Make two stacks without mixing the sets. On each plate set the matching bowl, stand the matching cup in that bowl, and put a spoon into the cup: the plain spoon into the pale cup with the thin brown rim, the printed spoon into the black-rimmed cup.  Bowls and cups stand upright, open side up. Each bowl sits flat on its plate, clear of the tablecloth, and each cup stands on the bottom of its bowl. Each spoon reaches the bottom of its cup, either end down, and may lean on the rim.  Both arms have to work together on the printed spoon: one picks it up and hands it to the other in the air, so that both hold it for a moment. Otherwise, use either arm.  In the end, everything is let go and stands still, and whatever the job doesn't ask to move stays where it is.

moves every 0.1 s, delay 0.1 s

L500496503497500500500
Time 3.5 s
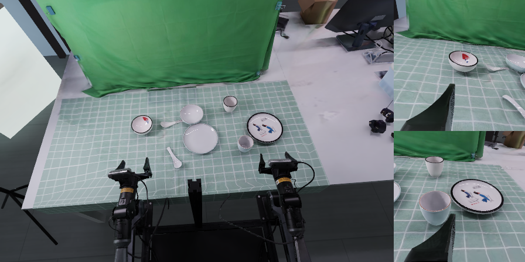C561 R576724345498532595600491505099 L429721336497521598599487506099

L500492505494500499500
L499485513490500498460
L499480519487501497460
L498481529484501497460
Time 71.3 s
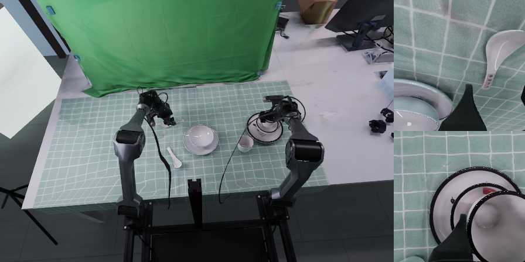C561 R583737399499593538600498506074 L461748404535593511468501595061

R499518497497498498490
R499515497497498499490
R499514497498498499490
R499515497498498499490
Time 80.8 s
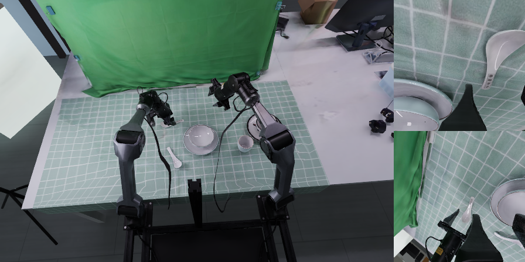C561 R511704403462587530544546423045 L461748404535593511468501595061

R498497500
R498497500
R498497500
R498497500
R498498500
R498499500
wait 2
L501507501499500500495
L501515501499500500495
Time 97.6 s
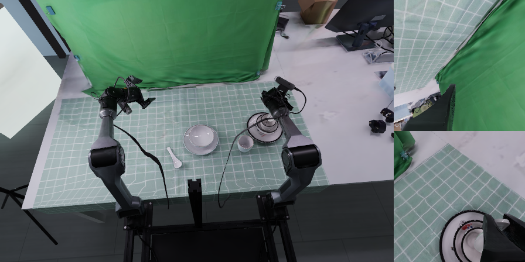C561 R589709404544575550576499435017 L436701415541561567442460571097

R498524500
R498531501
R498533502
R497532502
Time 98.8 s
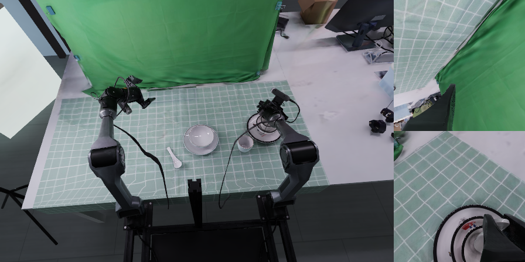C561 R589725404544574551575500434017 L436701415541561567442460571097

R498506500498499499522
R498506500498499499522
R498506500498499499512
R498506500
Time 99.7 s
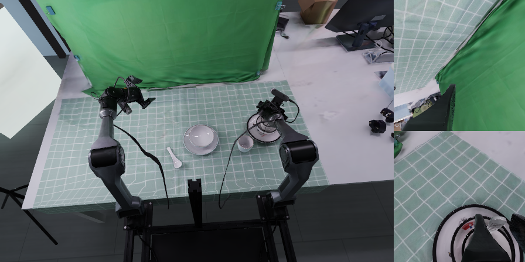C561 R589726404544574551576499435038 L436701415541561567442460571097

R486468482497497502500
R479475475494493503500
R473487469492490504500
R472496467491489504500
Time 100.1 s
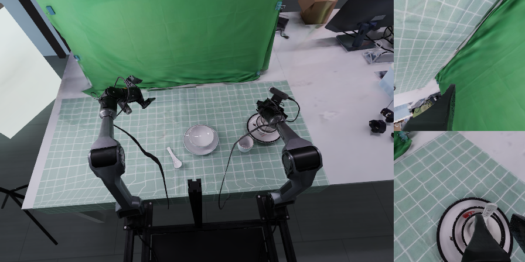C561 R583719399540576551580498440038 L436701415541561567442460571097

R471504465491489504540
R471507464490489504540
R471508464490489504540
R471508463490488504527
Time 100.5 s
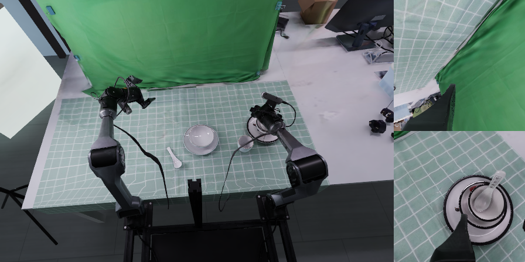C561 R573719389530582549587497451078 L436701415541561567442460571097

R471508462491488504514
R471508463491488504500
R471509463491488504500
R471510463491488503500
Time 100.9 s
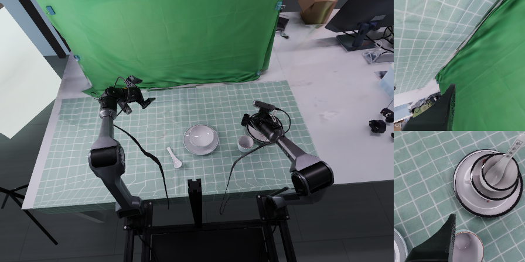C561 R564721378520587545593497464098 L436701415541561567442460571097

R472510465491489503500
R481508474493493502500
R486512481494494502500
R489515485495494502500
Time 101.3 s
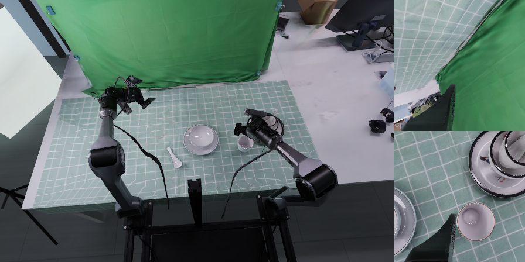C561 R555724370513590541597497475098 L436701415541561567442460571097

R490516487496494502500
R490512491497495503500
R492510495498497503500
R494510498
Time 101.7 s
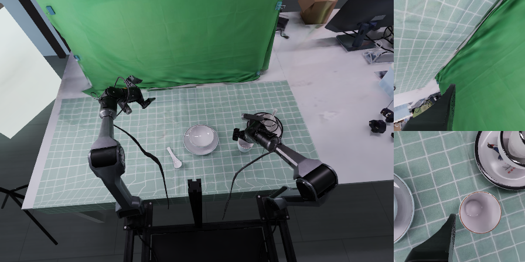C561 R553729367510592537598497480098 L436701415541561567442460571097

R495510499
R496511500
R497511500
R497511500
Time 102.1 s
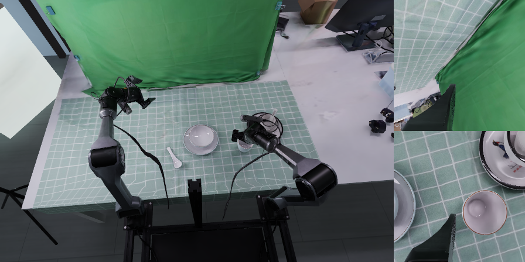C561 R552731367508592537598498482098 L436701415541561567442460571097

R498510500
R499507500
R499504500
R500503500
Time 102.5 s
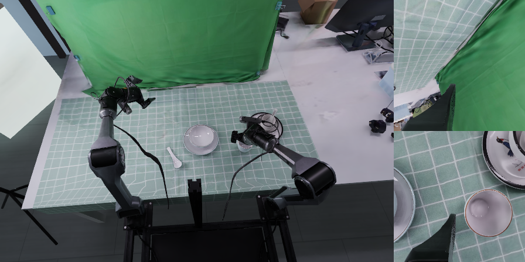C561 R552734367508593537599499483098 L436701415541561567442460571097

R500503500
R500503500
R500502500
R500502500
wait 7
R499506500
R499512501
R500519502
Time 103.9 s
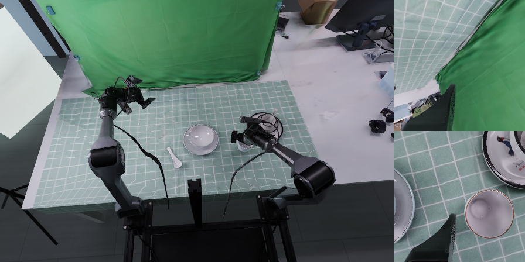C561 R552735367508593536598499482098 L436701415541561567442460571097

R501523504
R502522505
R501519505
R501514504
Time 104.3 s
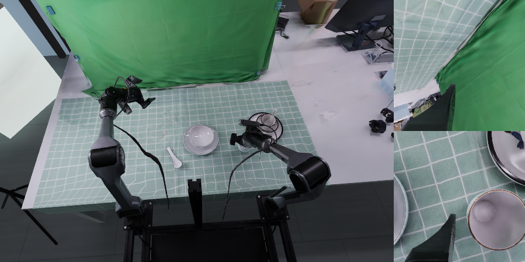C561 R552742368507593535598499481098 L436701415541561567442460571097

R501511503
R501508503
R501506502
R502503501
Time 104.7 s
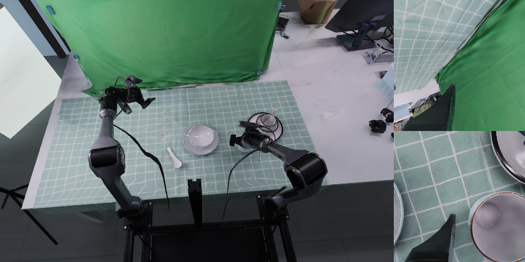C561 R551746368507593536598500481098 L436701415541561567442460571097

R502501501
R502500501500499499460
R501500500500499499460
R501500500500499499467
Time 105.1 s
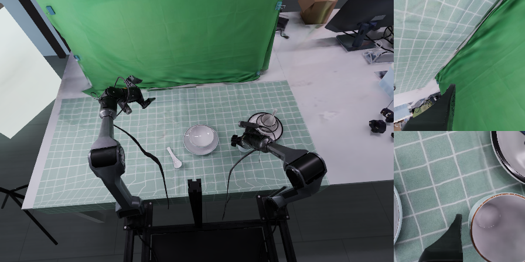C561 R552747369507593536598500481077 L436701415541561567442460571097

R501500500501499499480
R501500500501499499480
R501500500500499499480
R501491500
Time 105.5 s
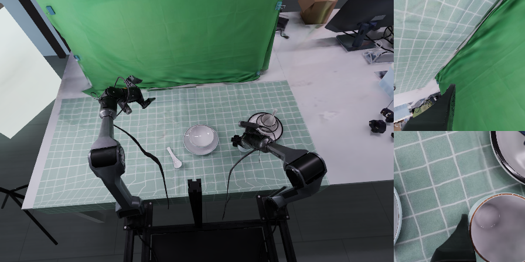C561 R552747369507593536598500481071 L436701415541561567442460571097

R501482500
R491472501
R481462504
R469464506
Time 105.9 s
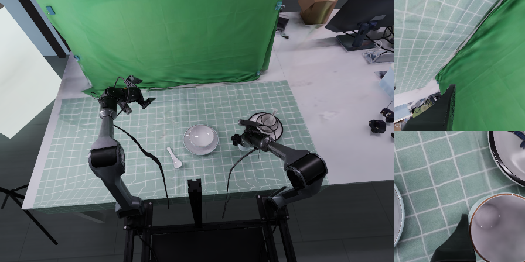C561 R552744369508593535598499481071 L436701415541561567442460571097

R462469506
R460476506502499500490
R459481505
R459482505
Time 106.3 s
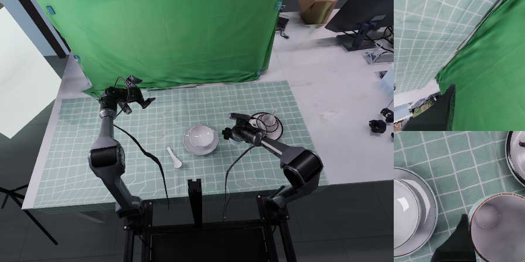C561 R539735372508593536598499482071 L436701415541561567442460571097

R460481506
R461480507
R461480506
R461480506
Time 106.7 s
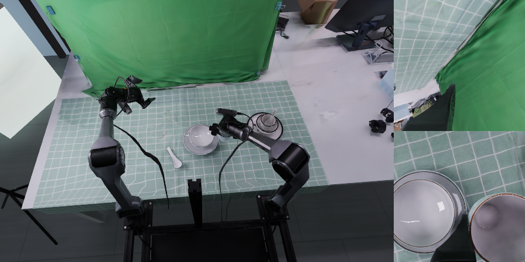C561 R525730375507593537598499482071 L436701415541561567442460571097

R460480505
R460481505
R462482504
R474486501
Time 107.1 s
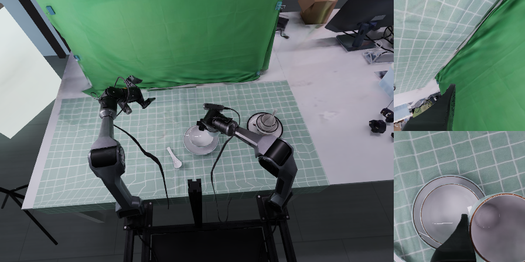C561 R511726379508592537598499482071 L436701415541561567442460571097

R479490500500500501490
R480493500
R480494500
R483494499501500501490
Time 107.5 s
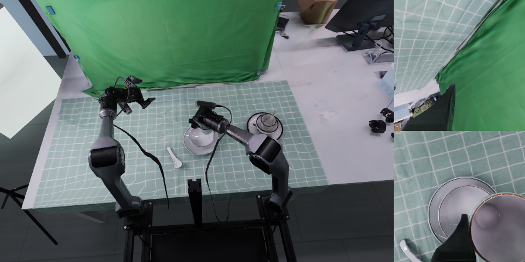C561 R505725381508592537598499482071 L436701415541561567442460571097

R488497498
R492499498
R494500498
R494499499
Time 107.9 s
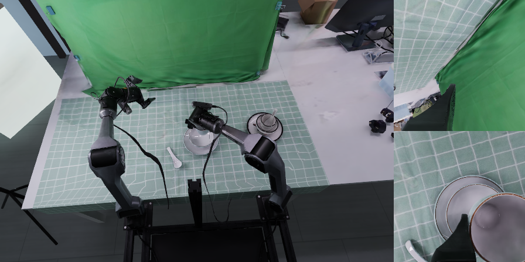C561 R500727381508593537598499481071 L436701415541561567442460571098

R495499499500500500490
R496500499
R496499499
R497496499
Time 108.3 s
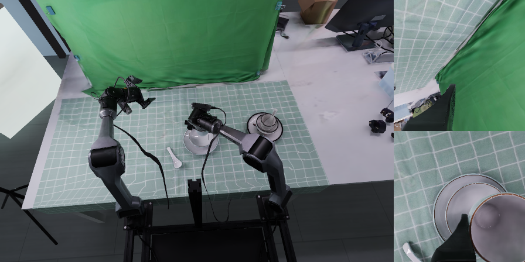C561 R500729381510593536598497481071 L436701415541561567442460571098

R497495498
R497495498
R497495498
R497495498
R498495498
R498495498
R498495499
R498495499
R498495499
R498495499
R498495499
R499495499
R499495499
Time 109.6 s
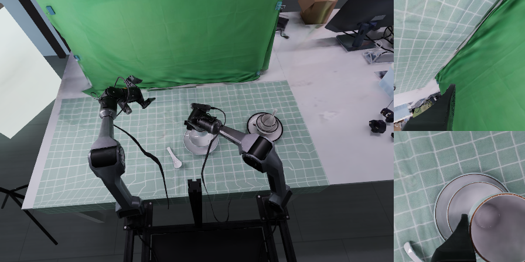C561 R499730381509593536598498481071 L436701415541561567442460571098

R500496500
R500496500
R500496500
R500496501
R500496501
R500496500
R500496500
R500496501
R500496501
R500496501
R500496501
R499505500501499501490
R498515499501499502490
R498523499
R498525500501500502490
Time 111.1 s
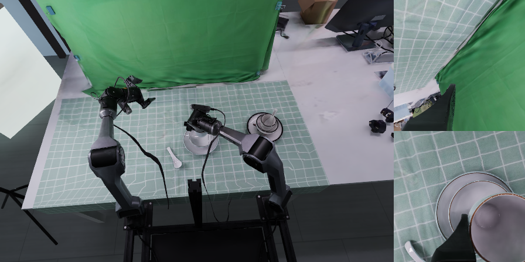C561 R499732380507593536598499482071 L436701415541561567442460571098

R499521501
R499519502
R500517502
R501516501
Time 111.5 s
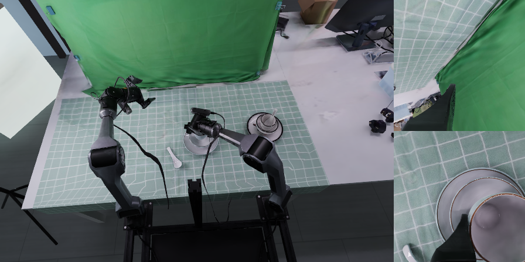C561 R498737380505593537598502482071 L436701415541561567442460571098

R502515501
R502514501
R502514501
R502513501
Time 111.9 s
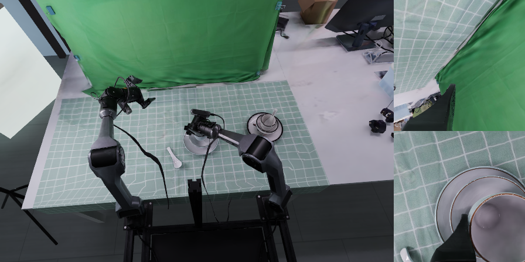C561 R498740380505593537598503482071 L436701415541561567442460571098

R502512500
R502512500
R502510500
R502509500
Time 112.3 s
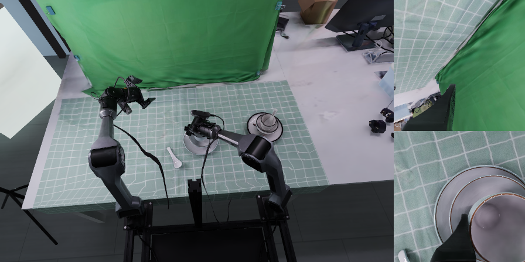C561 R498742380505593537598503481071 L436701415541561567442460571098

R502507500500499498524
R503507500500499498524
R503507500500499498517
R503507500
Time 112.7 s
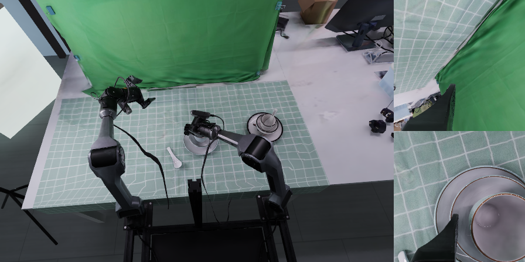C561 R498742381504592538598503482093 L436701415541561567442460571098

R503507499
R503507499
R503507499
R503507499
R503507499
R503507499
R503506499
R502505500
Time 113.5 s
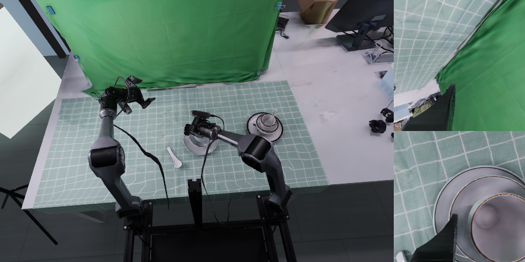C561 R498742381505592538598502482094 L436701415541561567442460571098

R501504500
R501504500
R501503500
R501503500
R501504500
R501504500
R501503500
R501503500
R501504500
R501503500
R501503500
R501503500
R501503500
R501503500
R501503500
R501502500
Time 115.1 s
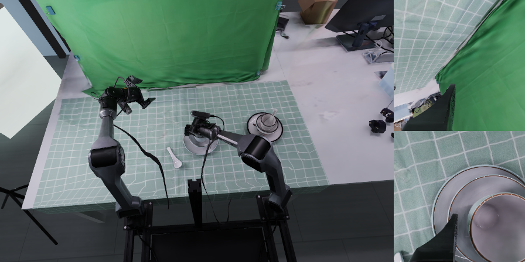C561 R498743380505592538598502482094 L436701415541561567442460571098

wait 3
R500492498
R500483496
R498470493498498500500
R495457491497495501500
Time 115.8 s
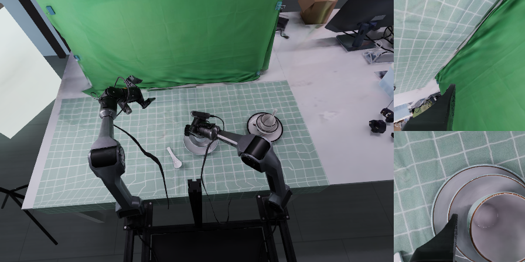C561 R498742380506592538598501483094 L436701415541561567442460571098

R485458487493490503500
R477465484489485504500
R471478481487482505469
R469489480487481505468
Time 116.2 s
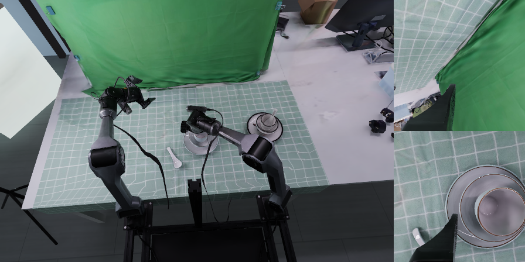C561 R494731378501594534600502491094 L436701415541561567442460571098

R468499480488480505482
R467501480488480506500
R467502481489479507500
R467502481490479508500
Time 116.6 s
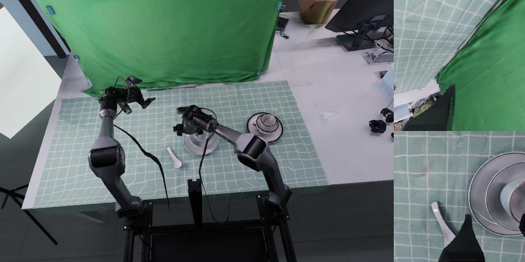C561 R482730373488598519598509515063 L436701415541561567442460571098

R466504481491479509500
R466505481491480509500
R465508481491480510500
R466509481492480509500
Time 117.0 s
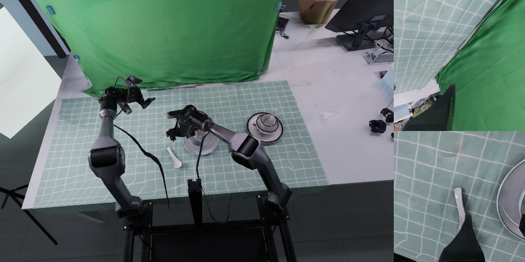C561 R472734368477597506592519535063 L436701415541561567442460571098

R475506485494485507500
R481507489495489506500
R486508491495491505500
R487508492496492504500
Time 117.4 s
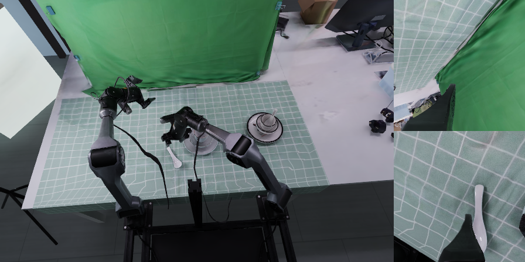C561 R465739365472596495584527547063 L436701415541561567442460571098

R489504494497494504500
R491502496498496504500
R492501497499498504500
R492502498499499503500
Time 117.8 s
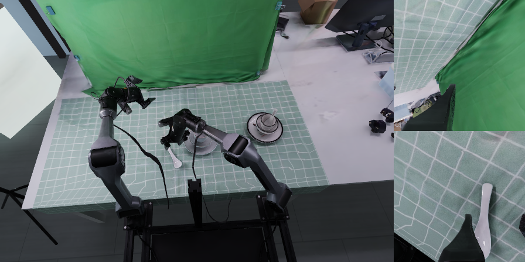C561 R463743363471595491581529551063 L436701415541561567442460571098

R493503498499499503500
R494505497
R493504498
R494503498
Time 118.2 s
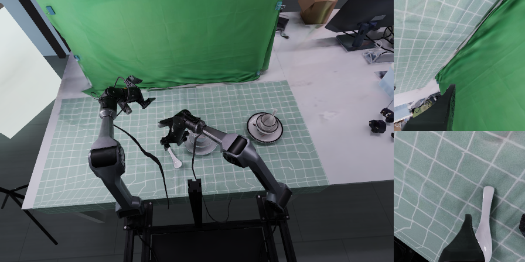C561 R462745364470595491580530551063 L436701415541561567442460571098

R495501497
R496499497
R496498497
R496497497
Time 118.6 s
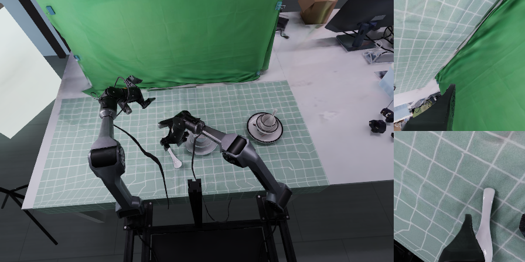C561 R462747364470595491580530551063 L436701415541561567442460571098

R496496497
R496496498
R496496498
R496496497
R496496497
R496496497
R496496497
R496496497
R497497498
R498497499
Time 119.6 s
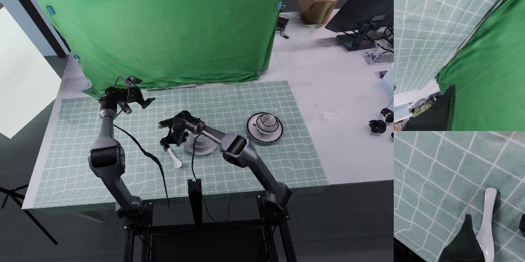C561 R461746363469595490580531551063 L436701415541561567442461571098

R499498500
hold
hold
R499498500
R499498500
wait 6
R498506500500500500495
R497513499500500500495
R496521499500500500492
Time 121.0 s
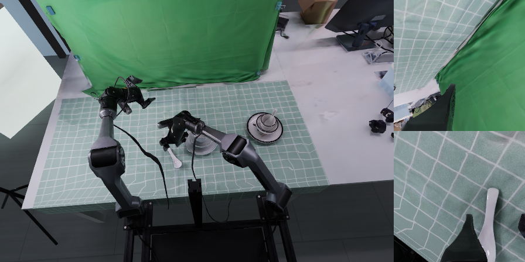C561 R461746363468594490580532551059 L436701415541561567442461571098

R495529498500500500492
R496529497499500499492
R496526497499500499492
R498520497499500499492
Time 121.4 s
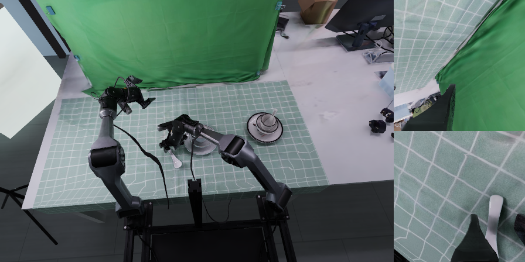C561 R459753364467594491580533551049 L436701415541561567442461571098

R499517497500500499492
R499513498500500499492
R500511498500500499494
R501509498
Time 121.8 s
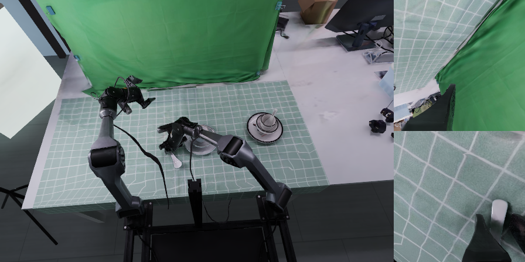C561 R458757363467594491580533551037 L436701415541561567442461571098

R501508497
R502508497499499499495
R502508497499499498495
R502508497499499498492
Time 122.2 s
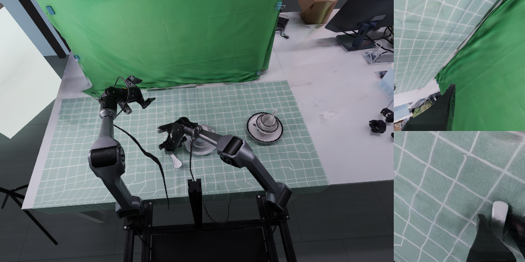C561 R458757363467594491580533551031 L436701415541561567442461571098

R502508497499500498492
R502507497499500498492
R502507497499500498492
R502506498499500499492
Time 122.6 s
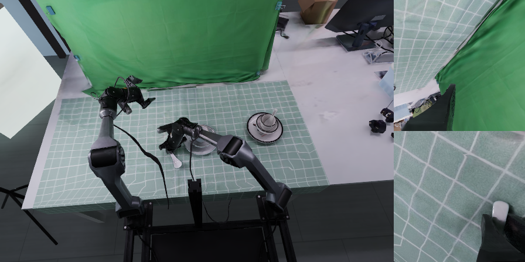C561 R458758363467594491580533551019 L436701415541561567442461571098

R502506498499500499492
R502506498499500499493
R502506498499500498495
R503506498500500498495
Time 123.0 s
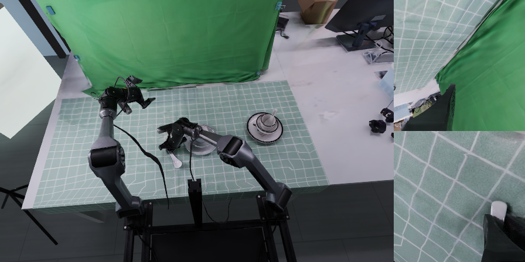C561 R458758363467594491580533551015 L436701415541561567442461571098

R503496498500500498506
R503487498
R503475500503500501500
R502464504507501504500
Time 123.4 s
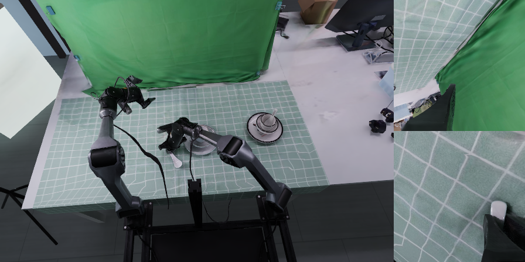C561 R458757363467594490579534551015 L436701415541561567442461571098

R503458513513501507500
R504458523518502510500
R506462532521503511500
R508465537523503511500
